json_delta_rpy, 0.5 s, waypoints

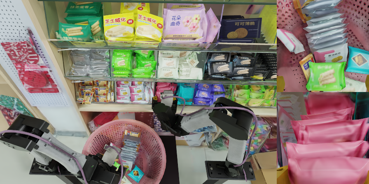R 321 -105 105, 97 1 -25, 1 -100 1, 68. L 15 127 19, 52 -35 -78, -46 -88 8, 88. Camera -263 14 954, 59 1 -81, 2 -100 0

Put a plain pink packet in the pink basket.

{"right": {"position": {"x": -30.6, "y": -2.5, "z": 23.9}, "rotation": {"roll": -0.1, "pitch": 0.0, "yaw": -0.2}, "grip": 0.69}, "left": {"position": {"x": 112.5, "y": 94.1, "z": 112.3}, "rotation": {"roll": 4.4, "pitch": -3.1, "yaw": 2.3}}}
